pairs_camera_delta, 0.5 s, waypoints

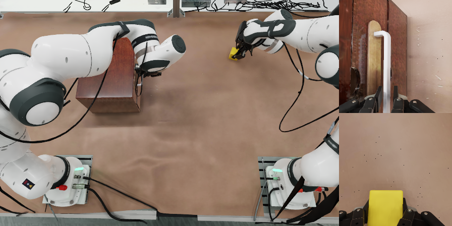R 382 -348 1182, -33 18 92, 32 -90 30, 51. L -135 -191 1016, -48 13 87, 88 15 46, 23. Camera 1042, -2 -33 -95

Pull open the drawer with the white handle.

R: position x=+1 y=+1 z=-2 rotation rx=-0.4 ry=+0.0 rz=+0.0 grip=-41 | L: position x=-1 y=+1 z=-1 rotation rx=-0.1 ry=-0.1 rz=+0.1 grip=-23
